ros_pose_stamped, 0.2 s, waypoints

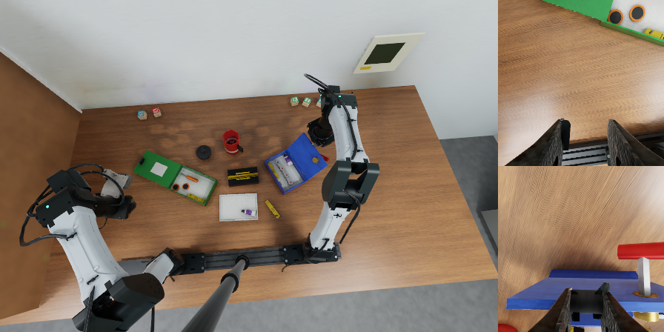R 409 -316 148, 0 -1 -100, -91 -41 0, 24. L 200 362 214, 20 -3 -98, -20 -98 -1, 35. Camera 55 -27 896, 34 -2 -94, -8 -100 -1
right_pose: {position: {x: 0.4086, y: -0.3163, z: 0.1479}, orientation: {x: 0.840, y: -0.543, z: 0.003, w: 0.004}}
right_gripper: {position: 0.0239}
left_pose: {position: {x: 0.2004, y: 0.3618, z: 0.2144}, orientation: {x: 0.990, y: -0.099, z: 0.099, w: 0.007}}
left_gripper: {position: 0.0355}

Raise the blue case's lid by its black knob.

right_pose: {position: {x: 0.4156, y: -0.3224, z: 0.1375}, orientation: {x: 0.837, y: -0.547, z: 0.002, w: 0.000}}
right_gripper: {position: 0.0187}
left_pose: {position: {x: 0.2007, y: 0.3613, z: 0.2144}, orientation: {x: 0.989, y: -0.103, z: 0.101, w: 0.009}}
left_gripper: {position: 0.0364}
